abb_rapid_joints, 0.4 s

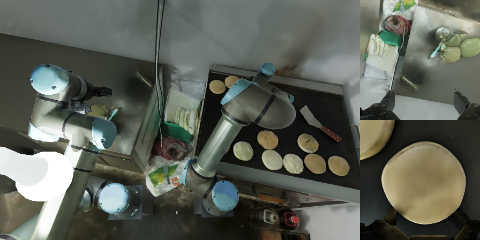R joints 53 -52 91 -129 -90 -207, 612 -518 5, 0 0 -100, -15 -99 0, 88. L joints 72 -126 112 -103 -82 -16, 375 294 434, 47 1 -88, -2 100 0, 88. Camera -84 -20 1094, 46 -3 -89, -2 -100 2
T_ROB_R: MoveAbsJ [53.1,-52.3,91.2,-129.1,-89.9,-207.4], vmax, fine, tool0;
T_ROB_R: g_MoveTo 87.6;
T_ROB_L: MoveAbsJ [72.5,-126.2,111.6,-102.8,-81.7,-15.8], vmax, fine, tool0;
T_ROB_L: g_MoveTo 87.6;

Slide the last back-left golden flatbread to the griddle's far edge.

T_ROB_R: MoveAbsJ [53.4,-51.7,90.2,-128.7,-89.9,-207.0], vmax, fine, tool0;
